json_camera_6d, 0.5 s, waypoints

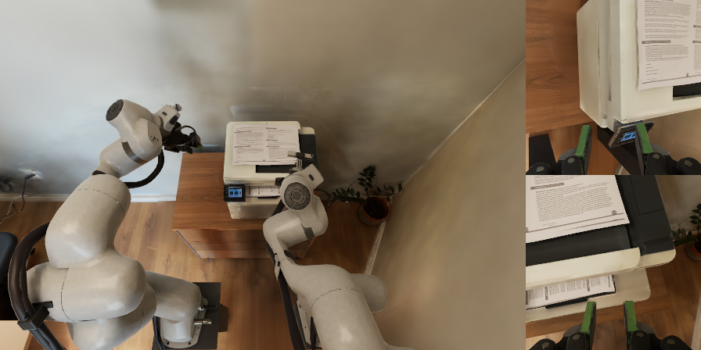R 117 24 1045, 9 -9 99, 99 13 -7, 29. L -255 -99 1052, 42 23 88, 90 -23 -37, 44. Camera 1348, 1 -48 -88
{"right": {"position": [0.117, 0.024, 1.045], "rotation": [0.125, -0.987, -0.101, 0.988, 0.133, -0.073], "gripper": 0.029}, "left": {"position": [-0.255, -0.099, 1.052], "rotation": [-0.119, -0.947, 0.300, 0.900, -0.230, -0.371], "gripper": 0.044}}

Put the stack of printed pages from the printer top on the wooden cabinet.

{"right": {"position": [0.076, 0.033, 1.083], "rotation": [0.151, -0.983, -0.108, 0.984, 0.160, -0.078], "gripper": 0.020}, "left": {"position": [-0.216, -0.148, 1.095], "rotation": [-0.098, -0.904, 0.416, 0.823, -0.309, -0.478], "gripper": 0.033}}
